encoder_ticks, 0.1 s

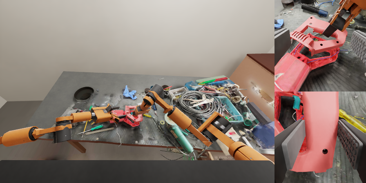R joints 147 -94 -141 -73 29 95 37, 498 -16 92, 36 11 -93, 26 -96 -1, 41. L joints -109 -53 165 -124 2 43 -36, 455 96 189, 48 -67 -56, -81 -58 0, 71. Torso joints 284. Base. Camera 56 -2 800, 69 0 -73, 0 -100 0
3726,976,449,1217,2380,3125,2467,41,810,1444,3927,633,2071,2534,1638,71,284,0,0,2048

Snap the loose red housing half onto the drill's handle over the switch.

3720,974,463,1225,2369,3122,2452,22,810,1444,3927,633,2071,2534,1638,73,284,0,0,2048
